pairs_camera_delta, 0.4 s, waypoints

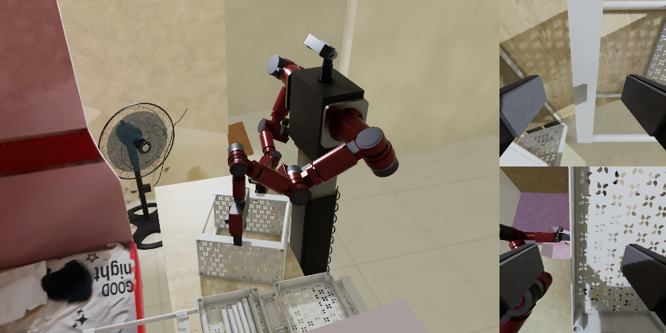R 24 98 1828, -34 54 -77, -1 82 58, 78. L -33 233 1536, 1 83 56, 16 -56 82, 78. Camera 1286, 0 -83 -56

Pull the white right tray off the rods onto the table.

R: position x=+3 y=+3 z=-5 rotation rx=-0.8 ry=-0.7 rz=-1.2 | L: position x=+0 y=+0 z=+0
